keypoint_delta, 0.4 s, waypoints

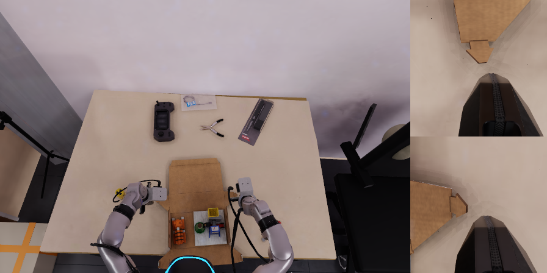R 170 1052 296, -5 88 47, 99 -1 13, 0. L -204 1060 273, 16 99 0, 8 -1 -100, 0. Camera 1098, 1 87 48, 100 -2 0

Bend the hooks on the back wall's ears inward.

R497507505502498507502498505 L499499499500501501501501501
